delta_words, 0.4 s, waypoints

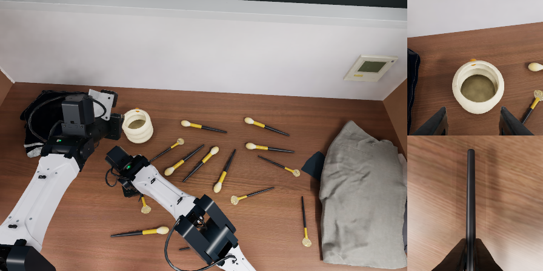R -198 871 266, -16 98 13, 93 11 35, 6. L -251 671 420, 15 64 75, 98 0 -19, 41. Camera 903, 2 88 47, 100 -2 0

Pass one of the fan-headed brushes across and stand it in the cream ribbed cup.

R left 8 up 31 away 9 tipaway 2 cw 1 tipleft 3 close 6 L right 0 close 1
